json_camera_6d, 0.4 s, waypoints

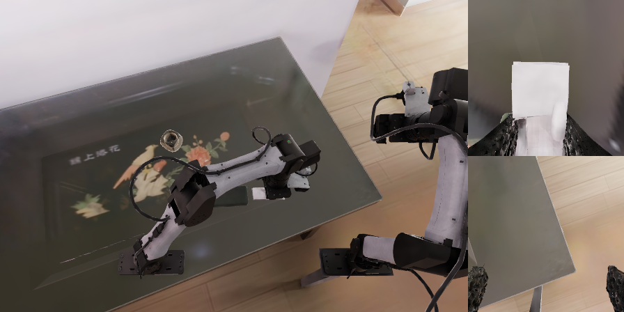R 405 -64 731, 1 -1 100, 100 -1 -1, 94. L 117 112 891, -4 49 87, 13 86 -49, 36. Camera 932, -2 -47 -88
{"right": {"position": [0.405, -0.064, 0.731], "rotation": [-0.012, -1.000, -0.005, 1.000, -0.012, -0.006], "gripper": 0.094}, "left": {"position": [0.117, 0.112, 0.891], "rotation": [0.991, -0.091, 0.101, 0.129, 0.865, -0.486], "gripper": 0.036}}

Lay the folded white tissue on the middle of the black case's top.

{"right": {"position": [0.405, -0.063, 0.731], "rotation": [-0.012, -1.000, -0.005, 1.000, -0.012, -0.006], "gripper": 0.094}, "left": {"position": [-0.013, 0.120, 0.854], "rotation": [0.999, -0.044, 0.025, 0.050, 0.880, -0.472], "gripper": 0.030}}
